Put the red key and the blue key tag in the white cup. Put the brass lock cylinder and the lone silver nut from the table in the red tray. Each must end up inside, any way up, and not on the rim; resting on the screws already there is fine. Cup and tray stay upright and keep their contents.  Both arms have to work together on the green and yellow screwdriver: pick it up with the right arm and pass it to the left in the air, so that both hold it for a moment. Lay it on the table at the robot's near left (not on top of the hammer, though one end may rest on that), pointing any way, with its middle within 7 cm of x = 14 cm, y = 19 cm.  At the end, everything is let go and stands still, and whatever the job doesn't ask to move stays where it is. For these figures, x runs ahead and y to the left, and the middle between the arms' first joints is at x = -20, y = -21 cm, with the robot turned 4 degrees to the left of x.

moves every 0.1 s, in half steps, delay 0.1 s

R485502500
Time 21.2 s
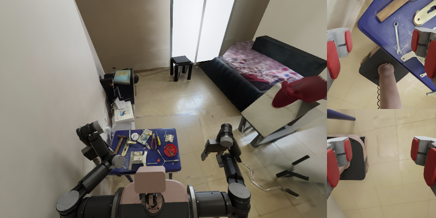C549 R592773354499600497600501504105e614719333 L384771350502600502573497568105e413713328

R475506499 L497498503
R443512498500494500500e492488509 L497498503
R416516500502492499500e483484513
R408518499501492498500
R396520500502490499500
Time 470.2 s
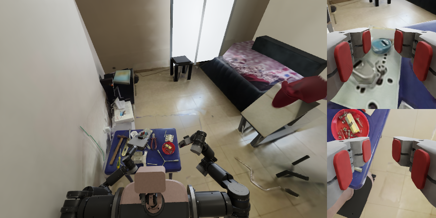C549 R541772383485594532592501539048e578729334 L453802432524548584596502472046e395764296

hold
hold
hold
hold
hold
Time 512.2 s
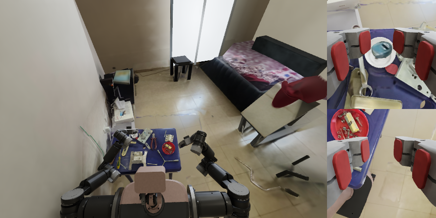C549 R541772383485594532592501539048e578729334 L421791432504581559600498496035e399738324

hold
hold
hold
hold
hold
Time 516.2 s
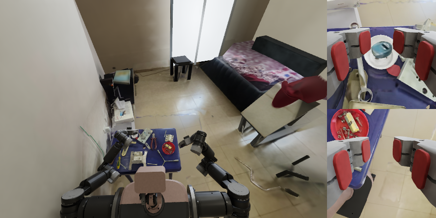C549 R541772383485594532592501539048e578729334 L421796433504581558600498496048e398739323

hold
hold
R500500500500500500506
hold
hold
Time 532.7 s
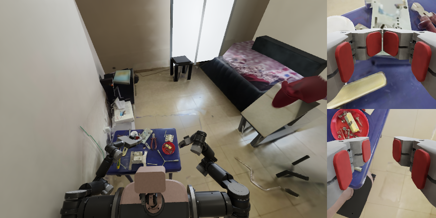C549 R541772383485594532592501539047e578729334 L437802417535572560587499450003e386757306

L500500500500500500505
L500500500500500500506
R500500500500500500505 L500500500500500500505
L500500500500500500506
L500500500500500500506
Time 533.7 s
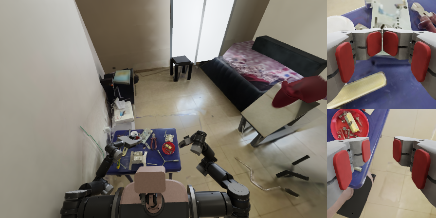C549 R541772383485594532592501539048e578729334 L437802417535572560587499450002e386757306

L500500500500500500506
hold
R500500500500500500506 L500500500500500500506
L501502502
L501502502500500500506
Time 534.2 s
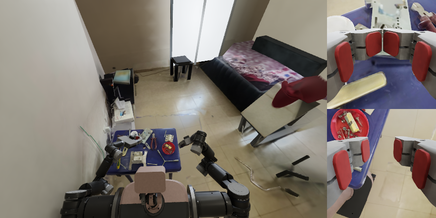C549 R541772383485594532592501539045e578729334 L437802417535572559587499450003e386757306

L501502502
L501504502500500500506
hold
L500502500500500500506
L500502500500500500505
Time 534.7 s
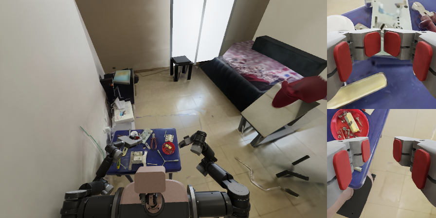C549 R541772383485594532592501539049e578729334 L437803417535572559587499450004e386757306

L500504500500500500506
L501504502500500500505
R500500500500500500505 L502504499500500500506
L500502500500500500506
L500504500500500500506
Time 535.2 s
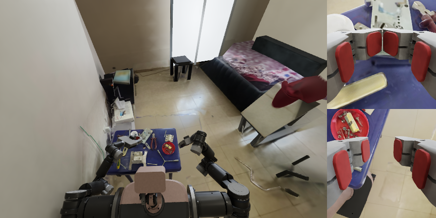C549 R541772383485594532592501539043e578729334 L437803417535572559587499450001e386757305

L500504500500500500506
L500502500500500500505
L500502500500500500506
L500504500500500500506
L499504498500500500506
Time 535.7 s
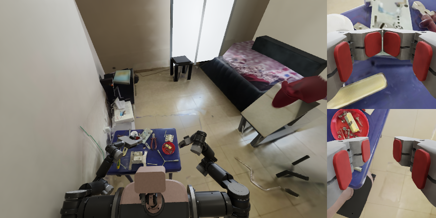C549 R541772383485594532592501539049e578729334 L437804418535572560587499450004e386757305

L500502500
L502504499500500500506
R500500500500500500505
L500504500500500500506
L498502501500500500505
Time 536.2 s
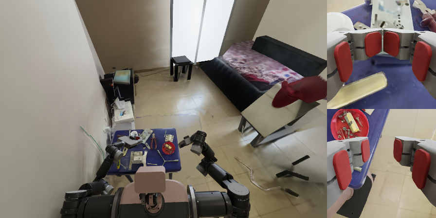C549 R541772383485594532592501539045e578729334 L437804418535572560587499450003e386758305

L500504500500500500506
L500504500500500500506
L500504500
L500504500500500500506
L500504500500500500505
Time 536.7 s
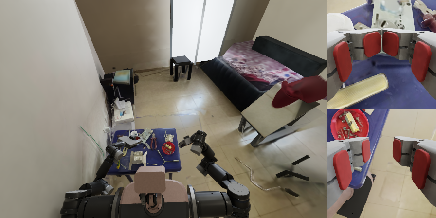C549 R541772383485594532592501539047e578729334 L437804418535572560587499450002e386758305

L500500500500500500505
L500500500500500500506
L500498500500500500505
L499498498500500500505
L500498500500500500506
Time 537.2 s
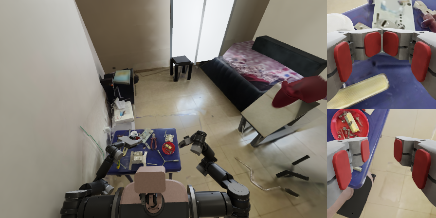C549 R541772383485594532592501539045e578729334 L437804418535572560587499450004e386758305

L500500500500500500506
L502500499500500500506
L502502499500500500505
L500502500500500500506
R502500499500500500505 L500502500500500500506
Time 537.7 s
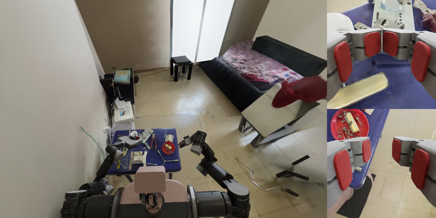C549 R541772383485594532592501539049e578729334 L437804418535572560587500450003e386758305

L500500500500500500506
L500500500500500500505
L500500500500500500505
L500500500500500500506
L500500500500500500506
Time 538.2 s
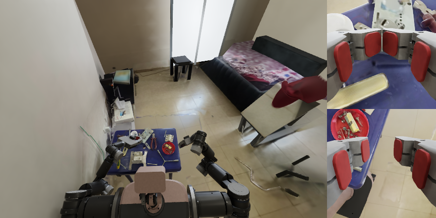C549 R541772383485594532592501539046e578729334 L437804418535572560587500450002e386758305

L500500500500500500506
L500500500500500500506
L500502500500500500506
L500502500500500500505
R498500501500500500505 L500502500500500500505
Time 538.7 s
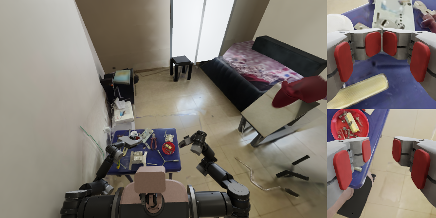C549 R541772383485594532592501539048e578729334 L437804418535572560587500450003e386758305

L500502500500500500506
L500500500500500500506
R500500500500500500505 L500500500500500500506
L500500500500500500506
L500500500500500500506
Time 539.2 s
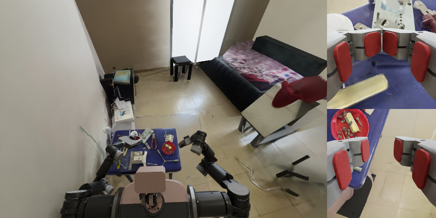C549 R541772383485594532592501539044e578729334 L437804418535572560587500450003e386758304

L500502500500500500505
L500500500500500500505
L502500499500500500506
L503500497500500500505
R500500500500500500505 L505500496500500500505
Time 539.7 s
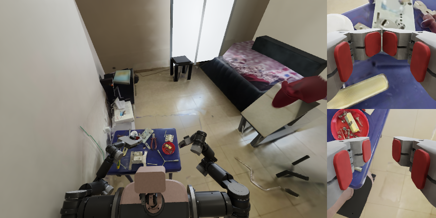C549 R541772383485594532592501539049e578729334 L437804418535572561587500450003e386758304

L505500496500500500506
L503500497500500500506
R500500500500500500505 L504500499500500500505
L504502499499500498506
L503502497499500498506
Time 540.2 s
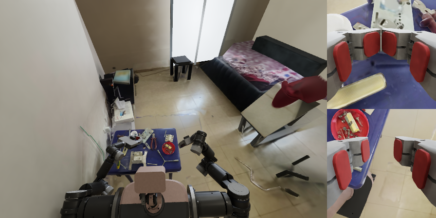C549 R541772383485594532592501539045e578729334 L438804418535572561586500450003e387758304

L503500497500500500506
L505500496500500500506
L505500496498500501505
L505502496
R500500500500500500505 L505500496500500500506
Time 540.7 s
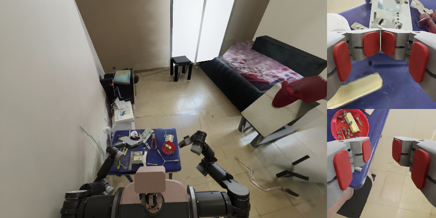C549 R541772383485594532592501539048e578729334 L439804417535572560586500450000e387758304

L503500497500500500506
L505502496
R502500499500500500505 L506500498500500500506
L506500498500500500505
L503500497500500500506
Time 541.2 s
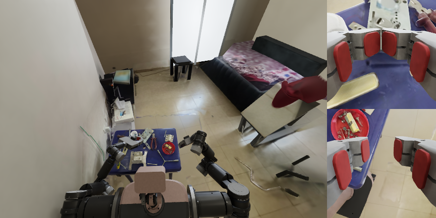C549 R541772383485594532592501539044e578729334 L440804416535572560586500450002e388759304

L501500498500500500506
hold
L500500500500500500506
L501500502500500500506
R500500500500500500505 L500500500500500500505
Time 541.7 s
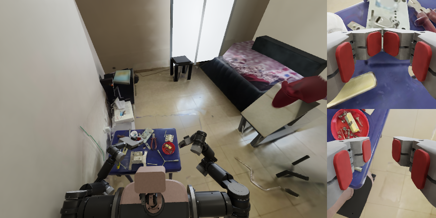C549 R541772383485594532592501539049e578729334 L440805416535572560586500450001e388759304

L500500500500500500506
L500500500500500500505
R500500500500500500505 L500500500500500500506
L500500500500500500505
L500500500500500500506
